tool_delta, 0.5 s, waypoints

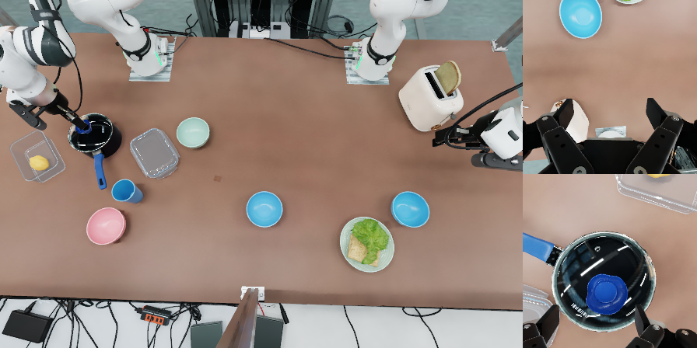R -676 856 489, -6 100 4, -78 -7 62, 83. L 496 637 293, -6 98 17, -99 -7 7, 89. Camera 1036, 0 95 32, 100 0 0

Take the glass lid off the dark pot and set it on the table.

R505512490509499502499
